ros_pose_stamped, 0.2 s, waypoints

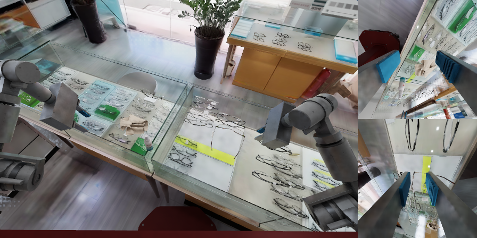R 420 -333 104, 28 8 -96, -89 39 -23, 26. L 458 380 131, 14 -22 -97, 99 13 11, 62. Base. Head 0 55. Camera 60 0 704, 59 0 -81, 0 -100 1
right_pose: {position: {x: 0.4201, y: -0.3334, z: 0.1042}, orientation: {x: -0.552, y: 0.821, z: -0.045, w: 0.138}}
right_gripper: {position: 0.0259}
left_pose: {position: {x: 0.4583, y: 0.3798, z: 0.1310}, orientation: {x: 0.660, y: 0.740, z: -0.036, w: 0.124}}
left_gripper: {position: 0.0617}
base: {forward: 0.0000, left: 0.0000, turn_left: 0.000}
head: {pan: 0.000, tilt: 0.959}

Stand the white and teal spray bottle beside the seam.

right_pose: {position: {x: 0.3903, y: -0.3711, z: 0.1096}, orientation: {x: -0.553, y: 0.820, z: -0.044, w: 0.138}}
right_gripper: {position: 0.0256}
left_pose: {position: {x: 0.4439, y: 0.3275, z: 0.1398}, orientation: {x: 0.671, y: 0.725, z: -0.073, w: 0.137}}
left_gripper: {position: 0.0616}
base: {forward: 0.0000, left: -0.0001, turn_left: 0.000}
head: {pan: 0.000, tilt: 0.957}
